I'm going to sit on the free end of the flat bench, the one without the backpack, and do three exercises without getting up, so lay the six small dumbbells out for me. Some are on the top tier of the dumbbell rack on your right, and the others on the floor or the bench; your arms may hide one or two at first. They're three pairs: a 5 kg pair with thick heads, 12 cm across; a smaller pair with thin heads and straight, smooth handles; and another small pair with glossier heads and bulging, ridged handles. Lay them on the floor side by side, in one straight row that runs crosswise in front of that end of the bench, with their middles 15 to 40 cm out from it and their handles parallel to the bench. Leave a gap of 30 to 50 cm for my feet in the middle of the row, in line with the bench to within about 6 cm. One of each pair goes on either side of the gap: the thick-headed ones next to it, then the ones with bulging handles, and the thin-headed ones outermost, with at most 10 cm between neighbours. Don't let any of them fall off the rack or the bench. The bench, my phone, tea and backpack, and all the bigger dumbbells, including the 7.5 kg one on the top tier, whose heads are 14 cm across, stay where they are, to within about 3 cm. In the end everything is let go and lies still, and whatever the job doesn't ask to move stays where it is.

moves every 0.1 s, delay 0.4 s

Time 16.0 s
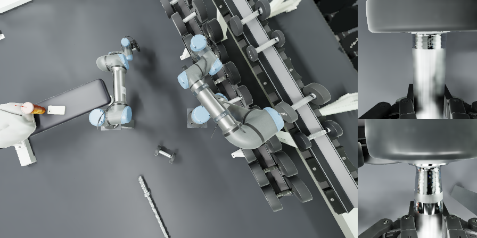C584 R531748363515599506542500409030 L363913492487594530538533414033

R486508500 L499505505
R492503501 L499499506
R495500501 L499496505
R498498501 L499493506
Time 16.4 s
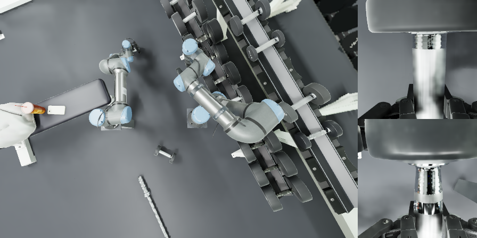C584 R522754362514599506542499409030 L362920492487594530538533414033

R498498501 L499494506
R498498501 L499494506
R498498501 L499494506
R498498501 L499493505
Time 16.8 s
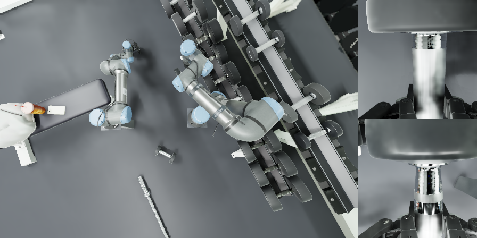C584 R521756362513599505542499409030 L362921492487594530538533414033

R499498501 L499493505
R499498501 L499494505
L499494506
L499494506
L499494504
